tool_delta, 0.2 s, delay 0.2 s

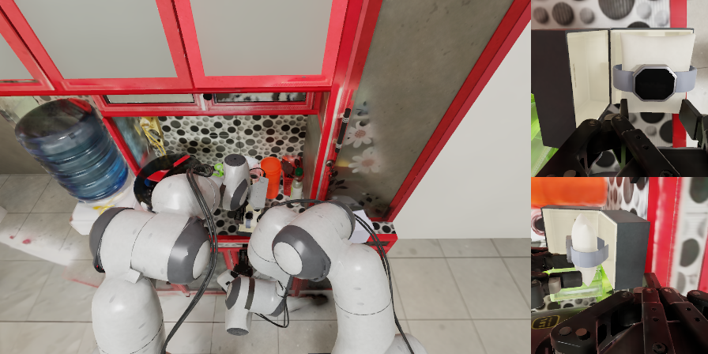R -98 1051 488, 0 31 95, 0 95 -31, 0. L -111 987 593, -1 100 -1, -14 -2 -99, 54. Camera 1075, -1 78 63, 100 1 0

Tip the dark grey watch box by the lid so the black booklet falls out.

R500500500500500500501 L501499523502501500460
